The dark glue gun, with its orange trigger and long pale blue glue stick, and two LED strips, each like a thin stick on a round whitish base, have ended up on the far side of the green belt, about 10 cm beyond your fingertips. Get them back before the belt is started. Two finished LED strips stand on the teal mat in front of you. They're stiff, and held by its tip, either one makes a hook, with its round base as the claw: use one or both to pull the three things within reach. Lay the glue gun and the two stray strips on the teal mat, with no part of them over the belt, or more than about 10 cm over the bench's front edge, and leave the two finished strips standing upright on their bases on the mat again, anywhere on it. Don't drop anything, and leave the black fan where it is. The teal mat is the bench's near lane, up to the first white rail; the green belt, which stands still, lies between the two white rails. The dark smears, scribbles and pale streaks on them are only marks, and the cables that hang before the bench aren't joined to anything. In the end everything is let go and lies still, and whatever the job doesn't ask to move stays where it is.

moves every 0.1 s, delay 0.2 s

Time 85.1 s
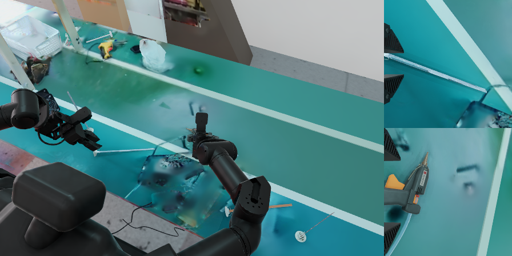C553 R511741415505574567600500493087e533666297 L393729397528592526544512411031e307650343

R500533513500498500500e484513513
R499552516499496500500e475521518
R499548509498497499500e478519515
R500524502e489509507
R500505500
hold
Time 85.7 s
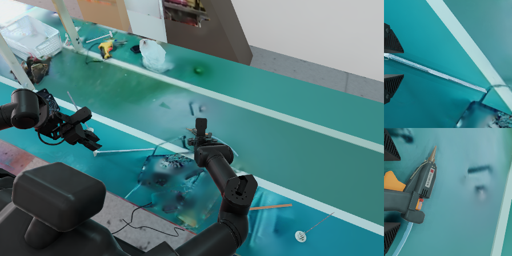C553 R511757420502575567600500497087e527671301 L393729397528592526544512411031e307650343

hold
hold
R501500500500500500460
R501500500500500500460
R500500500500500500460
R500501500500500500460
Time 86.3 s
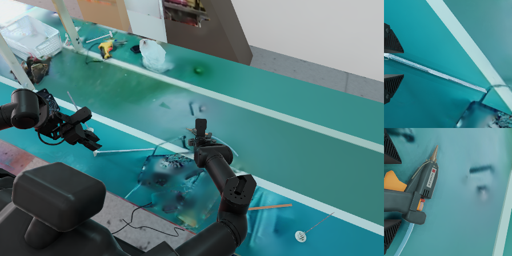C553 R511757421502574567600500497070e526671302 L393729397528592526544512411031e307650343

R500500500500500500460
R500500500500500500460
R496490495
R493479490
R485468479
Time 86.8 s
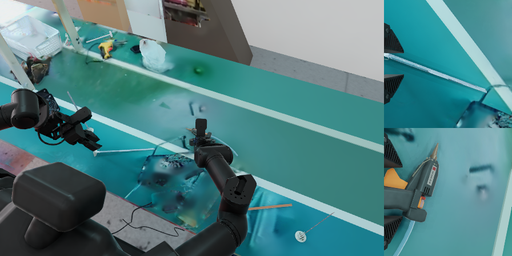C553 R510757419502575566600500497070e528671300 L393729397528592526544512411031e307650343

R478463468
R471466461
R472466461
R472466461
R472466461
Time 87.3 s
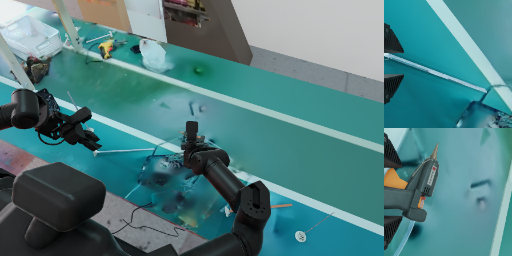C553 R497740400503575566600500497070e538667290 L393729397528592526544512411031e307650343

R476470468
R480474474
R491484487
R497493498
R503496502
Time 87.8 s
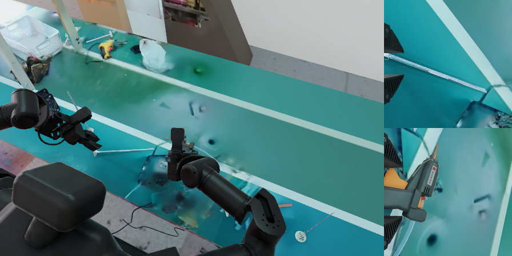C553 R487730387501575566600500498070e542665283 L393729397528592526544512411031e307650343

R502497502
R502497502
R502497502
R502497502
R501498501
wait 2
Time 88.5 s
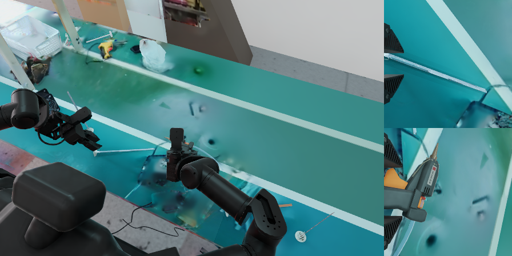C553 R488729387502575566600500497070e542666282 L393729397528592526544512411031e307650343

hold
R497518494e498509498
R487556478500501499490e493529492
R471588455e488544486
R465579450495498502490e488538486
R478539471496498502490e494518492
R493509493
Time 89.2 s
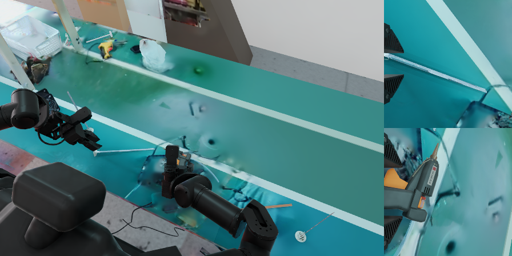C553 R480754375503575567600499496070e539675280 L393729397528592526544512411031e307650343

R498500500
hold
hold
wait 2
R499500500500499501522
R499500500500499501522
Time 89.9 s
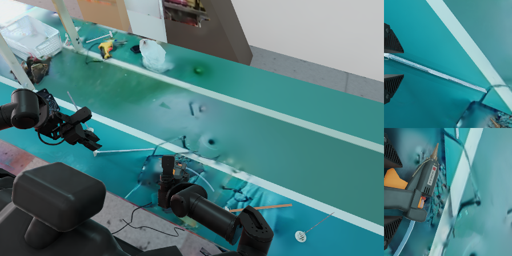C553 R479755374503575566600500497070e539678278 L393729397528592526544512411031e307650343

R501479495499500500519
R500460490497500500508
R500454496495500500500
R501460499493500500500
R501465501494499500500
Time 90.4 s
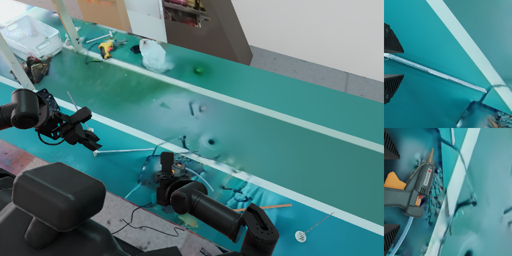C553 R479743371502579562600500496090e541673279 L393729397528592526544512411031e307650343

R499469502495499500500
R500483502
R500494503
R500502499
R500502498
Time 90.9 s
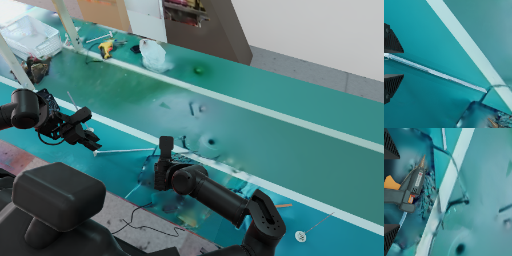C553 R479732371502583556600500496090e542666283 L393729397528592526544512411031e307650343

R500502498
R500502499
hold
hold
hold
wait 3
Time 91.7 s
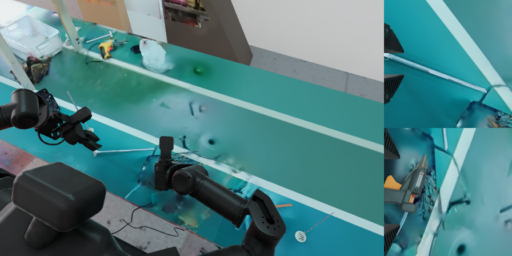C553 R479732371502583556600500497090e542666283 L393729397528592526544512411031e307650343

hold
hold
hold
hold
hold
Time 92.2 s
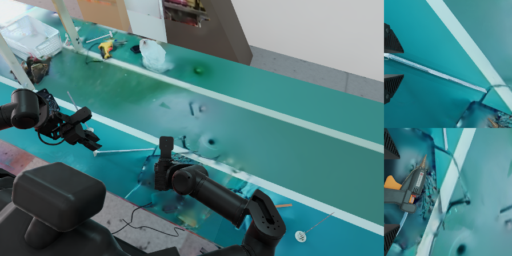C553 R479732371502583556600500497090e542666283 L393729397528592526544512411032e307650343

hold
hold
hold
hold
hold
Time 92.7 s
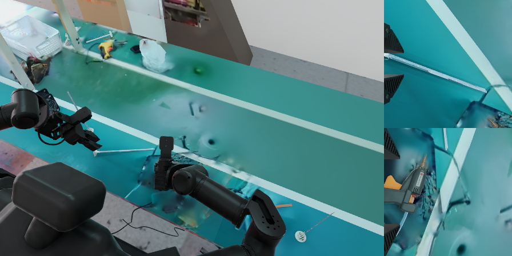C553 R479732371502583556600500497090e542666283 L393729397528592526544512411032e307650343

done
